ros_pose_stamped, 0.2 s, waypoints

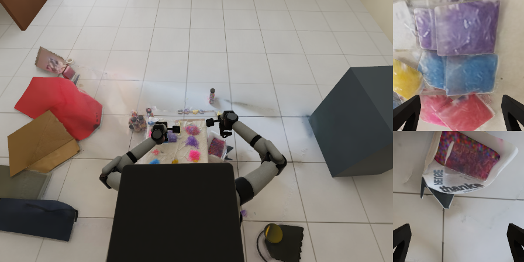R 499 -194 353, 0 0 -100, 100 5 0, 90. L 505 174 291, 24 1 -97, -97 -6 -24, 73. Camera -154 -15 1420, 52 -1 -85, -1 -100 1
right_pose: {position: {x: 0.4992, y: -0.1944, z: 0.3526}, orientation: {x: -0.689, y: -0.725, z: -0.001, w: 0.001}}
right_gripper: {position: 0.0895}
left_pose: {position: {x: 0.5055, y: 0.1736, z: 0.2915}, orientation: {x: -0.722, y: 0.682, z: -0.081, w: 0.087}}
left_gripper: {position: 0.0731}

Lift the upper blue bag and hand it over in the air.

right_pose: {position: {x: 0.4992, y: -0.1945, z: 0.3525}, orientation: {x: -0.688, y: -0.725, z: -0.001, w: 0.001}}
right_gripper: {position: 0.0892}
left_pose: {position: {x: 0.5048, y: 0.1729, z: 0.2648}, orientation: {x: -0.727, y: 0.676, z: -0.079, w: 0.083}}
